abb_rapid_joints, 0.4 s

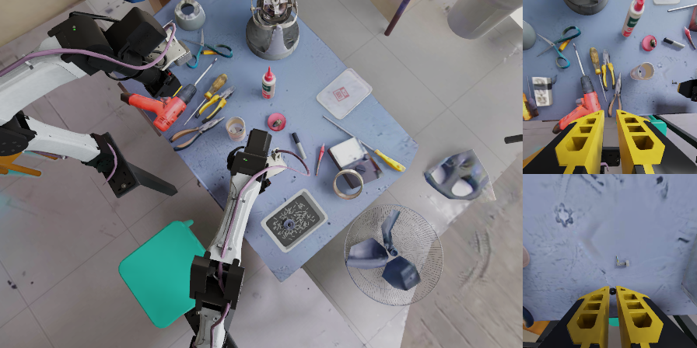R joints 42 133 115 -68 -1 44, 343 6 52, 4 5 -100, -2 -100 -5, 8. L joints -2 79 83 -72 1 -9, 298 296 233, 37 -3 -93, 11 -99 8, 16. Camera 279 -132 903, 11 16 -98, 83 -56 0
T_ROB_R: MoveAbsJ [42.3,133.4,115.2,-68.5,-0.5,43.6], vmax, fine, tool0;
T_ROB_R: g_MoveTo 7.8;
T_ROB_L: MoveAbsJ [-2.0,79.1,83.1,-72.2,1.3,-9.3], vmax, fine, tool0;
T_ROB_L: g_MoveTo 15.5;

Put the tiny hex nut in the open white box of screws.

T_ROB_R: MoveAbsJ [36.0,121.9,106.2,-67.3,0.0,20.5], vmax, fine, tool0;
T_ROB_R: g_MoveTo 2.8;
T_ROB_L: g_MoveTo 15.3;
